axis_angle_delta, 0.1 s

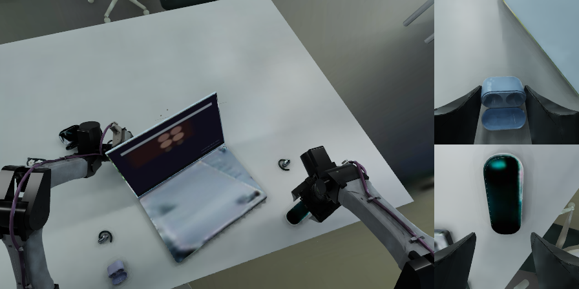R 299 -288 71, 13 -14 -98, -78 -62 -2, 63. L 462 214 40, 18 -97 -17, -98 -19 9, 48. Camera 64 -19 895, 47 0 -88, 4 -100 1

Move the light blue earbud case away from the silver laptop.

right rotation: -0.10 -0.98 -0.16 0.1; gripper: 6.3
left position: -0.9 4.2 1.3; rotation: -0.09 0.04 1.00 6.5; gripper: 4.2
